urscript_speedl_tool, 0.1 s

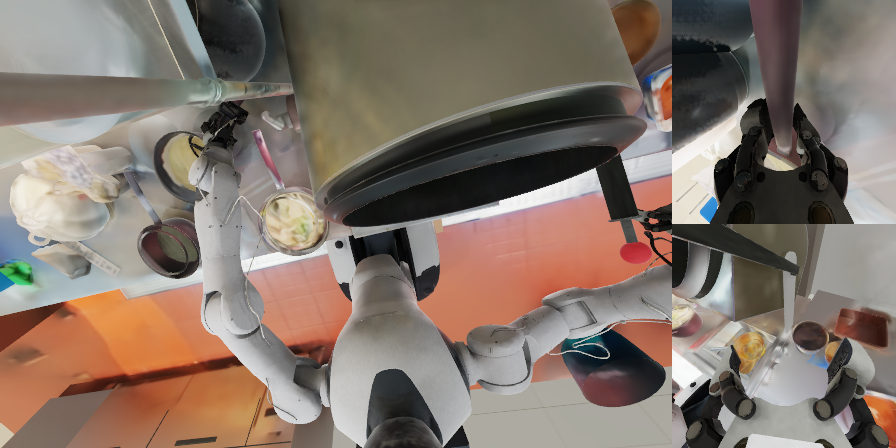R 536 553 -146, -69 27 67, 70 1 71, 121. L -399 873 -94, -25 87 43, 68 47 -57, 22. Camera 956, -7 90 -42, 100 7 0

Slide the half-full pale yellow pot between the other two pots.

speedl(in_tool([0.000, 0.000, 0.000, 0.00, 0.00, 0.00]), a=5) # right
rq_move(0) # right
speedl(in_tool([-0.042, 0.006, -0.004, 0.08, -0.16, -0.30]), a=5) # left
rq_move(255) # left
